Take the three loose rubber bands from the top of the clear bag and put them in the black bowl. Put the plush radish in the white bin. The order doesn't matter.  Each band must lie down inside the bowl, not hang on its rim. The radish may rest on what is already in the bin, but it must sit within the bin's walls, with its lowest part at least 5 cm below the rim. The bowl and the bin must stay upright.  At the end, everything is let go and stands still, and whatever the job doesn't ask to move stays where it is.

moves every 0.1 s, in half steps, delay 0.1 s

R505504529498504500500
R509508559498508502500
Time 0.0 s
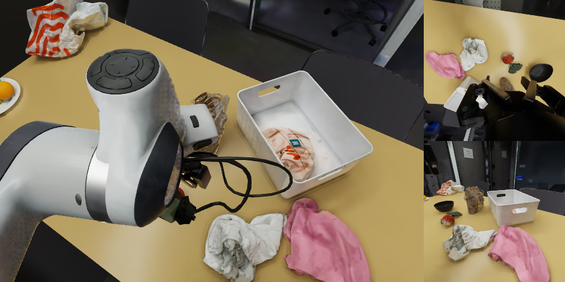C558 R487630310503599512410497543088e471568183

R515510586498512502500
R514506578496510501500
R518504587494512499500
R519502593494512499500
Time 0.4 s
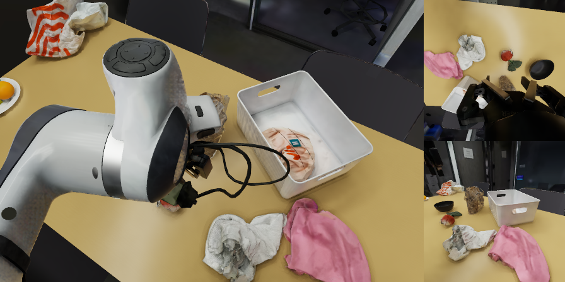C558 R488633318501599511412496547088e473565191

R523502604496514499500
R519500583496512497500
R520500587496512497500
R522500591496512497500
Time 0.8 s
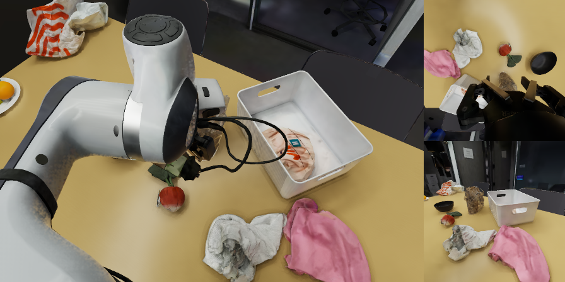C558 R489634329501600509414496551088e476561203

R521500604496514497500
R519498583496510499500
R520502589496510499500
R521504593496510499500
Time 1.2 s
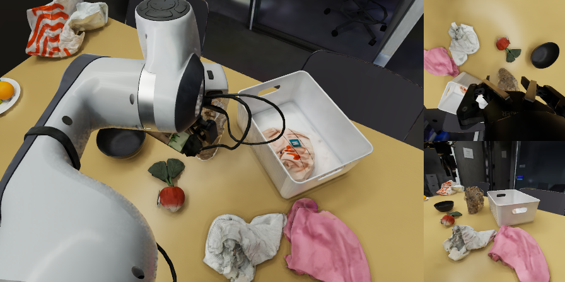C558 R491635340501600507417497555088e480560215

R523504604496512497500
R517502583498508498500
R518506587496510499500
R520506589496510499500
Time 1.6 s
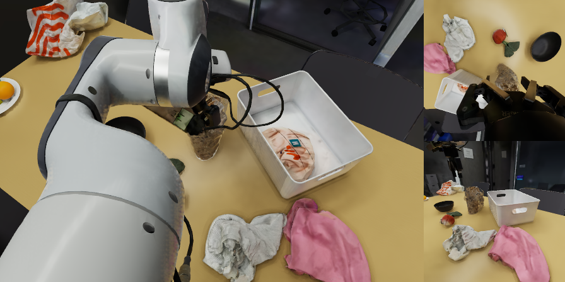C558 R493637351501600506419497559088e485560227

R522508600496512499500
R518504579496510499500
R518510581494512501500
R519514583494514501500
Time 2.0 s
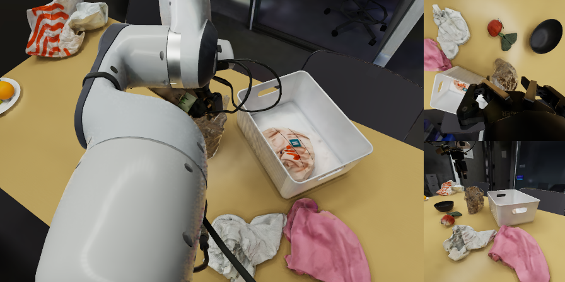C558 R495640363501600506422497562088e489563239

R518514587494514501500
R515512572494512501500
R513516563494512501500
R509518552494512501500
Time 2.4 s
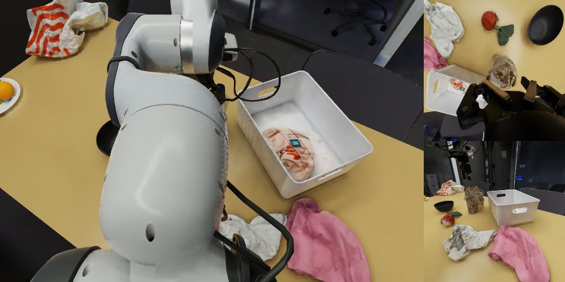C558 R498643373500600504425497567088e494567249

R506516546494512499500
R505514540494510499500
R506510534494510499500
R507506528494508497500
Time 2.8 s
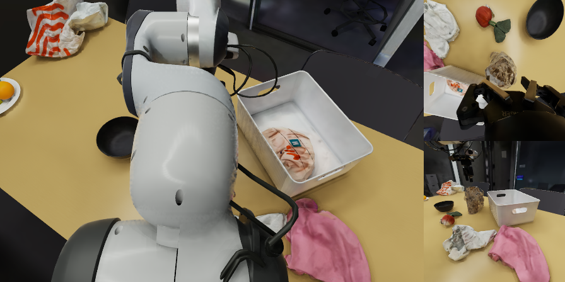C558 R498647379499600503429497570088e497571257

R508504524496508497500
R508504522496506497500
R509504520496506497500
R509504518496506497500
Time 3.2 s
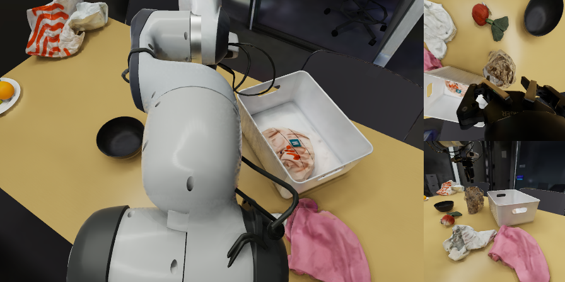C558 R498649382499600502431498572088e498573260

R508500514496506497500
R506496509496504497500
R507494505496504497500
R508492503497502495500
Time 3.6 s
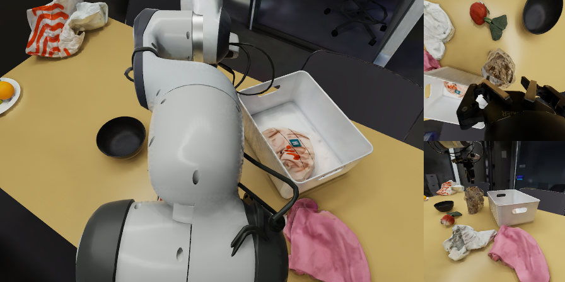C558 R499650384498600501432498573088e498575262

R508492501497502495500
R506492501
R506494503
R504496503
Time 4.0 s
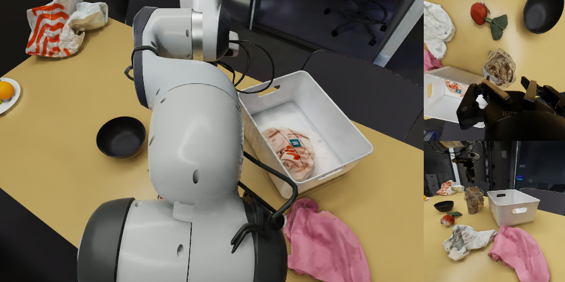C558 R499650384499600500432499573088e498575263

hold
hold
hold
hold
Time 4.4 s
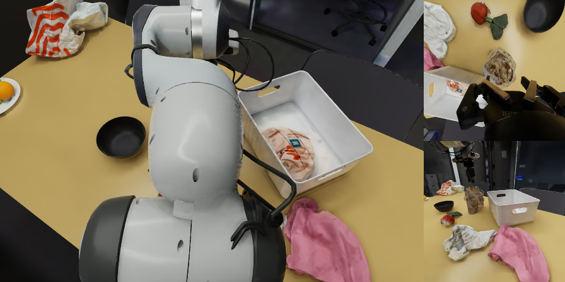C558 R500649384500600500432500574088e498576264

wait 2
R502528502500494500500
R503558507500490500500
R505570507500488500500
R503564507502488500500
R503548505504490501500
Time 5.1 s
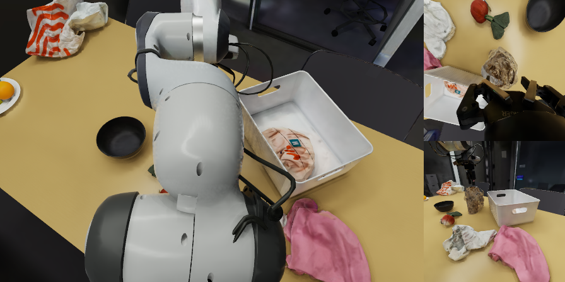C558 R500655385500600498431501573088e499577266

R502524502504492501460
R502510500504494501460
R502502500504494499460
R502502500504494499460
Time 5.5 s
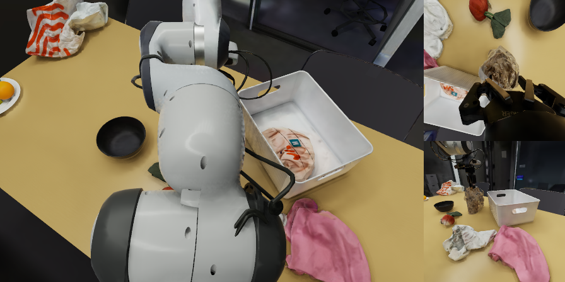C558 R500659385500600498430501572070e499578267

R502502500504494499460
R502502500504494501460
R502502498504496501460
R503502496504496501464
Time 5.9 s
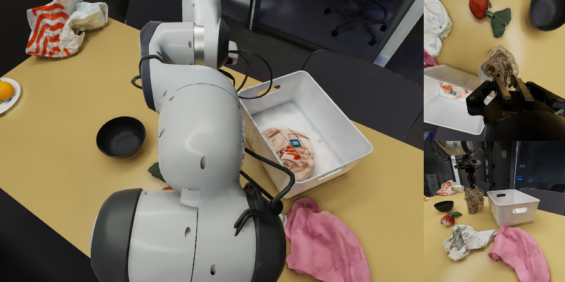C558 R500659386500600499429501571035e499578267

R503504494502498500467
R501502494502500500467
R501502494500500502467
R501502494
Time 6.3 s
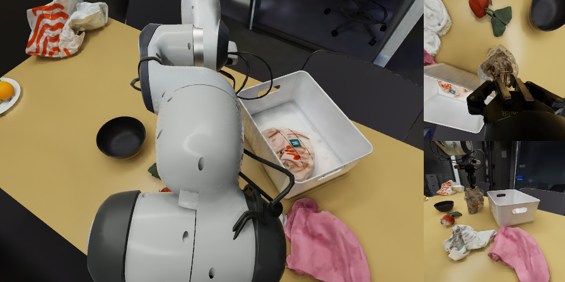C558 R500659386500600501428500570033e499578266

R501502494
R501502494
R499504494
R497478493
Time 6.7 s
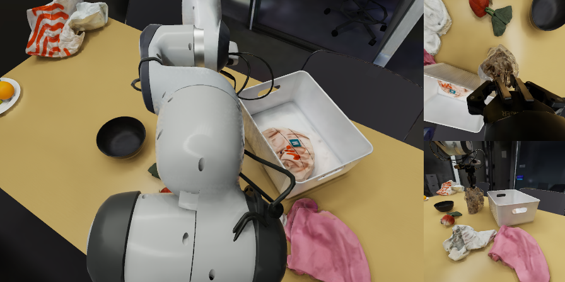C558 R500659386500600501428500570033e499577265

R493454495
R483430493
R472412497
R471424503
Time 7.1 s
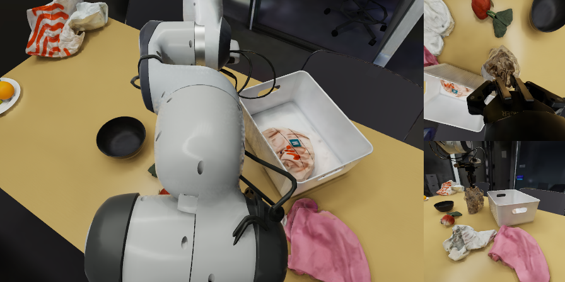C558 R501656384500600500428500570033e499576264

R472444507
R478468508
R484482511
R486486512
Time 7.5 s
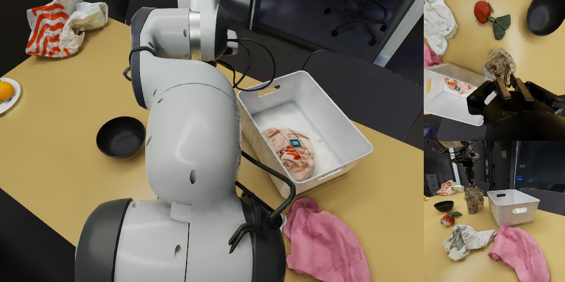C558 R499650383500600500428500569033e498575263

R486486512
R486486512
R490490512
R494496511
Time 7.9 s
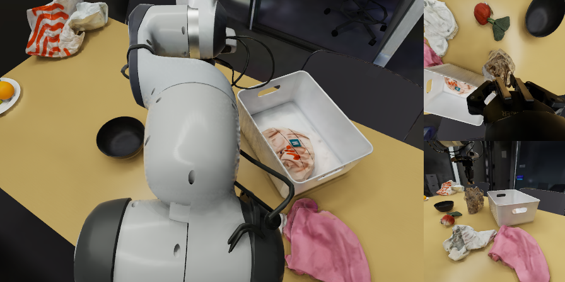C558 R498648383500600500428500569033e498575263

R499500508
R501504506
hold
hold
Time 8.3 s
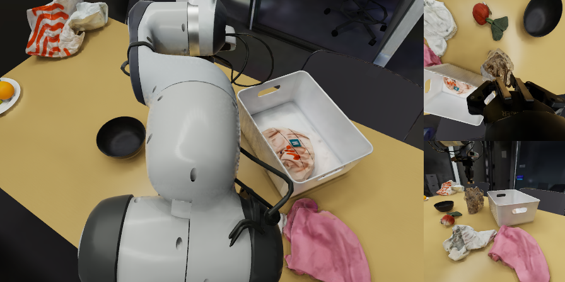C558 R497648385499600500428500569033e498576265

hold
R499496496
R499496496
R501498496
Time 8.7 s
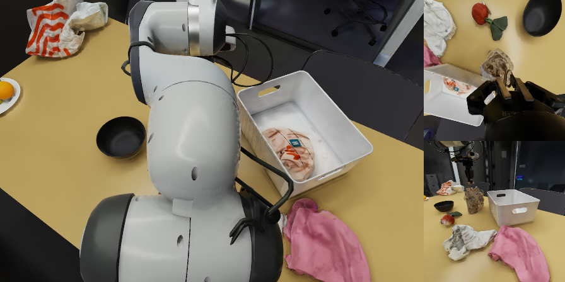C558 R497648385499600500428499570033e498577265

R503498496
R503498496
R503498496
R473498493500496498490
R443498489500492498490
R417498487500488498490
R404500482500486498490
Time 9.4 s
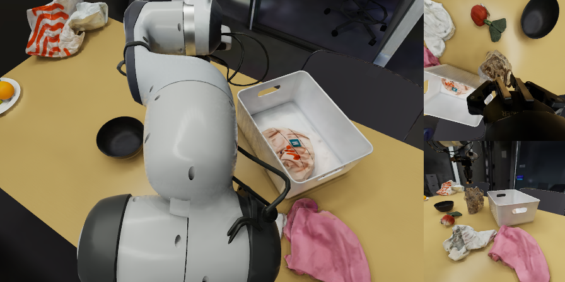C558 R492648385498600500427499568033e497577265

R404502478501486496490
R409504477501486496490
R413508478501486496490
R416512480501484496490
